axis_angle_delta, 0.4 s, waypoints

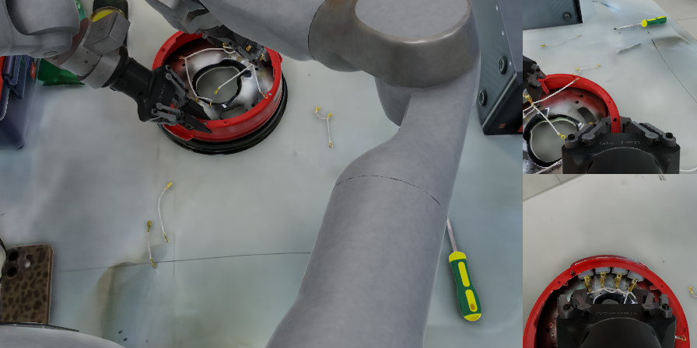R 637 -136 52, 26 -19 -95, -53 -85 2, 71. L 485 -91 69, -14 -70 -70, -98 20 0, 14. Camera 9 -194 904, 42 2 -91, 1 -100 -2

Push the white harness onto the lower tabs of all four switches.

right position: 1.6 -1.8 1.0; rotation: -0.54 -0.71 -0.45 1.7; gripper: 3.1
left position: -1.8 0.6 -1.0; rotation: 0.44 0.74 -0.51 1.7; gripper: 0.0
